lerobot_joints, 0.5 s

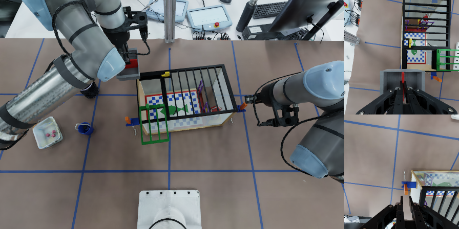R joints 43 -81 127 -88 104 232, 457 -331 227, 31 4 -95, -13 99 0, 21. L joints -54 -144 -90 -67 -125 35, 600 153 289, 0 1 -100, -99 -13 0, 7. Camera 186 -8 796, 35 -2 -94, -1 -100 1
{"right_j1.pos": 43.4, "right_j2.pos": -81.0, "right_j3.pos": 126.7, "right_j4.pos": -88.4, "right_j5.pos": 104.4, "right_j6.pos": 232.2, "right_grip.pos": 24, "left_j1.pos": -54.0, "left_j2.pos": -144.1, "left_j3.pos": -90.5, "left_j4.pos": -67.2, "left_j5.pos": -125.1, "left_j6.pos": 35.2, "left_grip.pos": 8}

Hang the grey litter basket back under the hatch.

{"right_j1.pos": 54.7, "right_j2.pos": -74.7, "right_j3.pos": 121.3, "right_j4.pos": -91.8, "right_j5.pos": 112.7, "right_j6.pos": 223.9, "right_grip.pos": 24, "left_j1.pos": -44.8, "left_j2.pos": -147.0, "left_j3.pos": -95.5, "left_j4.pos": -64.2, "left_j5.pos": -119.9, "left_j6.pos": 26.2, "left_grip.pos": 1}
